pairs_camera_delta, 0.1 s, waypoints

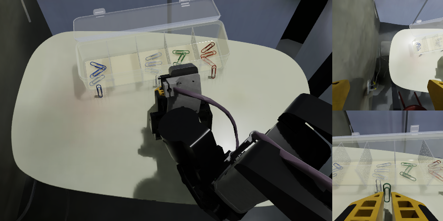R 7 -38 727, -23 -70 68, 97 -18 14, 7. L -272 -102 449, -2 -12 99, 100 1 2, 94. Camera 704, 2 -37 -93

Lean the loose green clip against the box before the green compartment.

R: position x=+19 y=-8 z=+10 rotation rx=+0.6 ry=+4.1 rz=+0.6 grip=-4 | L: position x=+0 y=+0 z=+0 rotation rx=+0.1 ry=+0.0 rz=+0.0
